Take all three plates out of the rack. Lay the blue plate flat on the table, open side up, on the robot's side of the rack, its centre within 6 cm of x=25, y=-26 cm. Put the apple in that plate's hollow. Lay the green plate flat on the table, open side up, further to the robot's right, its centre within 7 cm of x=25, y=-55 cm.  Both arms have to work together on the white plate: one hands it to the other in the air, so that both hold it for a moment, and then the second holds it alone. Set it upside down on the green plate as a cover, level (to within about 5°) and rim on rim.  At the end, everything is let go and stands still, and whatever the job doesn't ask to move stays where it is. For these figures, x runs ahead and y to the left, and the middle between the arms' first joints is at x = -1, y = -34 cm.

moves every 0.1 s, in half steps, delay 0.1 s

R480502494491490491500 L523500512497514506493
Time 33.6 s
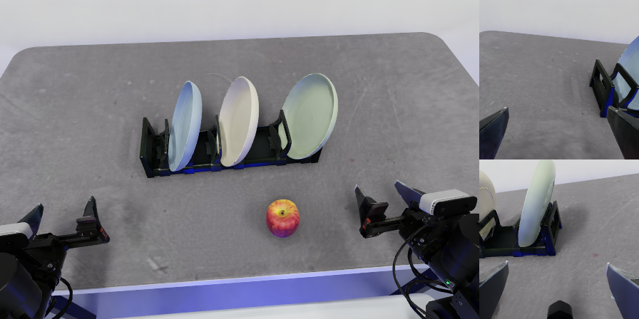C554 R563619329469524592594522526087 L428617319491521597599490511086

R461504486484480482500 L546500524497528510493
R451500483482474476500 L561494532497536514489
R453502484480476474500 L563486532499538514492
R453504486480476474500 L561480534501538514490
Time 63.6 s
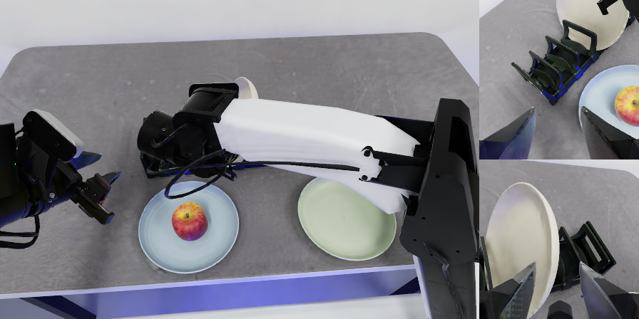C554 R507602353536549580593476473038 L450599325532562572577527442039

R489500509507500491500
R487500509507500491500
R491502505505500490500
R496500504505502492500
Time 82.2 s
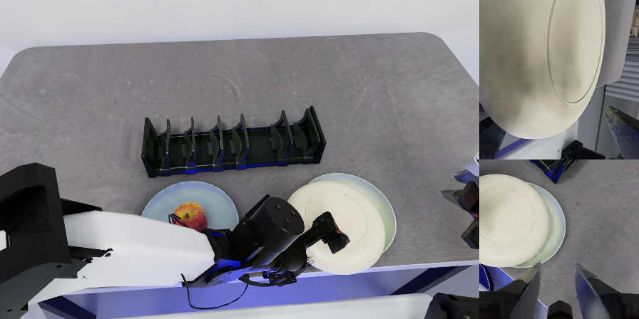C554 R575592311480581555571473565029 L541634303578558523556419516085

hold
hold
L502502496500514500500
L507502491500530500500
L507502487502540500500
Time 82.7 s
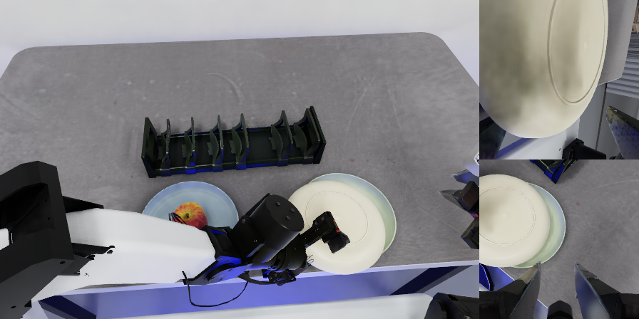C554 R575592311480581555571473565029 L542634303579559519557419515085

L505502484502544500500
L501502484502544500500
L501502484502544500500
L501502484502544500500
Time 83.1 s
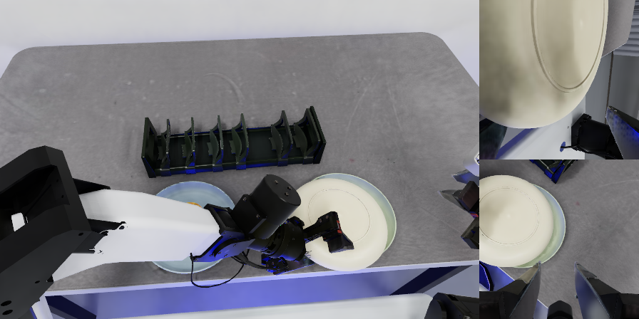C554 R575592311480581555571473565029 L543635302581559498559419501085

L499504484502544498500
L496504484502544498500
L496504484502546500500
L493502485502546500500
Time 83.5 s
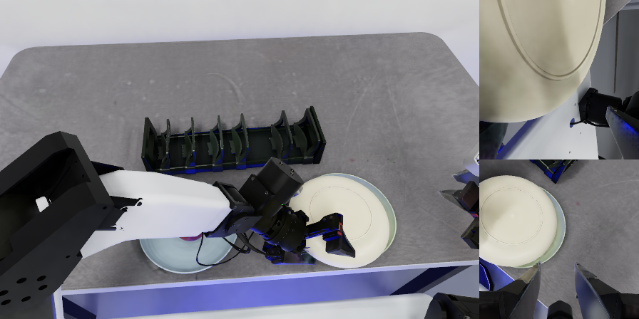C554 R575592311480581555571473565029 L543635300577558474556419483085

L491504485502546498500
L495506489500530498500
L501506494500516500500
L504504500500508500500
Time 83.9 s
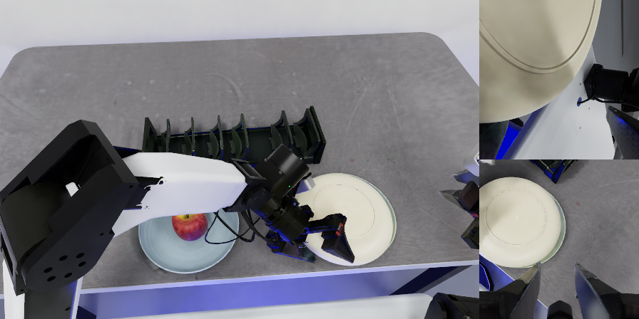C554 R575592311480581555571473565029 L543636299571558460552419473085

L506502503
L508504503
L508504503
L508502503500504498500
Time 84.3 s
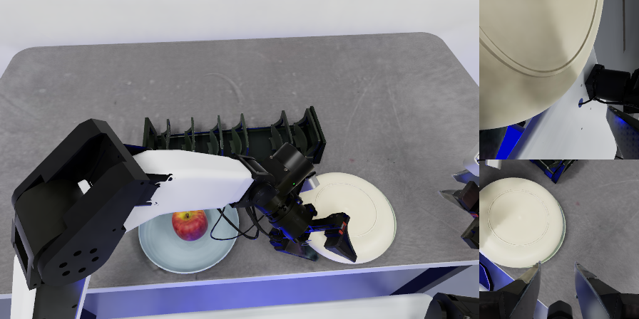C554 R575592311480581555571473565029 L544637300570559459552419472085

L508502503
L508502503500506498500
L508502505500506498500
L508500505
